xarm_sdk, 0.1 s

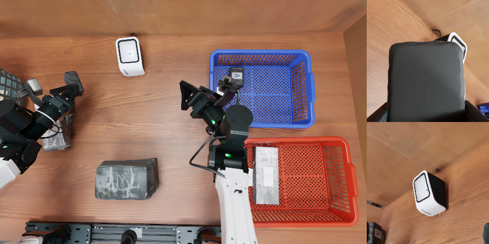R 473 -201 192, 81 53 -26, 12 -57 -81, 85. L 483 183 139, 82 -36 -44, 14 -62 77, 53. Camera 305 -196 699, 13 4 -99, 1 -100 -4
right.set_servo_cartesian([472.6, -201.4, 192.0, -107.4, -31.6, -47.4])
right.set_gripper_position(745)
left.set_servo_cartesian([482.8, 182.7, 139.1, 119.8, -27.7, 51.4])
left.set_gripper_position(461)

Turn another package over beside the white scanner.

right.set_servo_cartesian([414.1, -124.5, 178.8, -97.4, -12.7, -39.3])
right.set_gripper_position(752)
left.set_servo_cartesian([428.2, 98.0, 151.1, 103.8, -10.3, 43.1])
left.set_gripper_position(109)
